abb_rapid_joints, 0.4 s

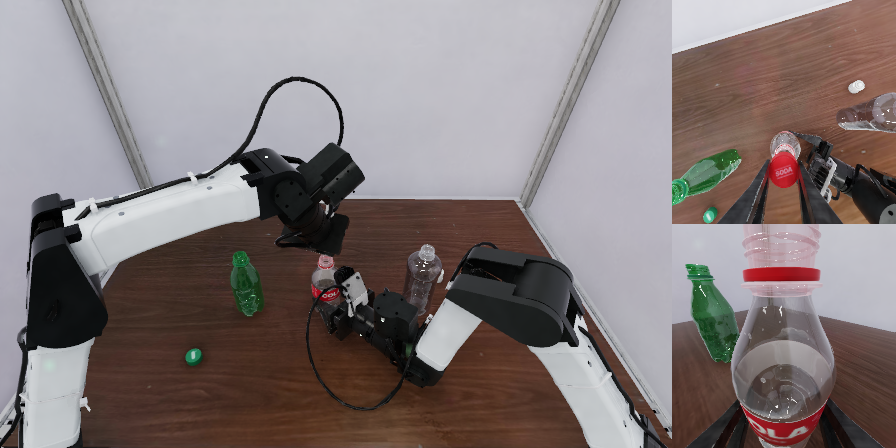R joints 56 133 52 75 11 1, 327 24 50, 71 70 -10, 70 -71 1, 60. L joints -56 116 115 -60 -20 -32, 326 27 200, 53 -17 -83, -32 -95 -1, 29. Camera -161 4 645, 77 0 -64, 1 -100 0
T_ROB_R: MoveAbsJ [56.0,132.6,51.9,75.2,11.2,1.1], vmax, fine, tool0;
T_ROB_R: g_MoveTo 59.7;
T_ROB_L: MoveAbsJ [-55.7,116.5,115.1,-60.4,-19.8,-31.6], vmax, fine, tool0;
T_ROB_L: g_MoveTo 28.8;

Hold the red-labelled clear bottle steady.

T_ROB_R: g_MoveTo 19.6;
T_ROB_L: MoveAbsJ [-55.4,117.2,115.8,-61.0,-19.2,-31.6], vmax, fine, tool0;
T_ROB_L: g_MoveTo 0.0;
